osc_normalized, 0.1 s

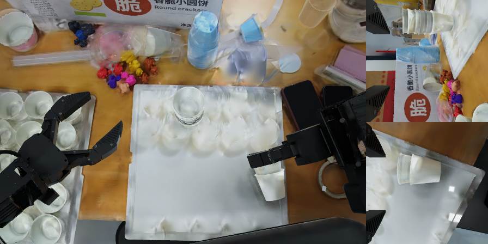R 227 -158 112, 6 32 -95, -18 93 31, 86. L 364 150 178, 60 -76 -26, 79 62 0, 84. Camera 159 34 798, 24 -4 -97, -18 -98 0

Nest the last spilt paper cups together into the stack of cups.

[0.001, -0.017, -0.011, -0.004, 0.027, -0.001, -0.59, 0.000, 0.000, 0.000, 0.000, 0.000, 0.000, -0.57]
